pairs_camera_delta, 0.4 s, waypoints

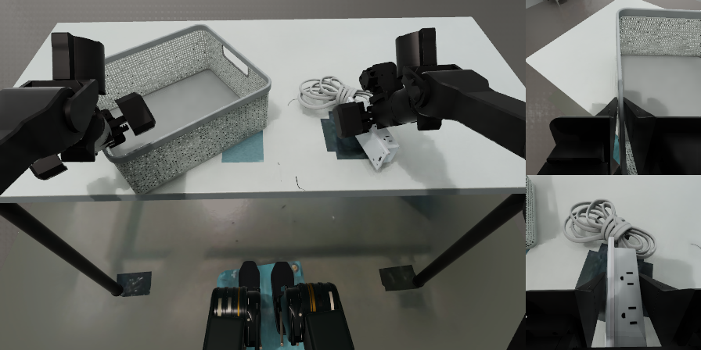R 213 -118 667, -18 -3 98, 96 -22 17, 37. L -290 -62 556, -37 0 93, 81 -50 32, 4. Camera 524, 0 -58 -81

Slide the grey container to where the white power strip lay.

R: position x=+12 y=-64 z=-68 rotation rx=+1.3 ry=-1.2 rz=-0.5 grip=-17 | L: position x=+0 y=+0 z=+0 grip=-4
